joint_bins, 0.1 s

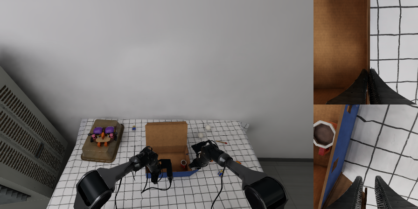R joints 23 91 -51 -1 48 1, 261 -187 78, 7 4 -100, 38 -93 -1, 15. L joints -44 97 -59 -11 49 49, 215 45 88, 1 -17 -99, -100 -6 -1, 3. Camera -67 48 936, 69 1 -73, 1 -100 0

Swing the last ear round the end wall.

128 125 125 128 134 128 40 128 128 128 128 128 128 0
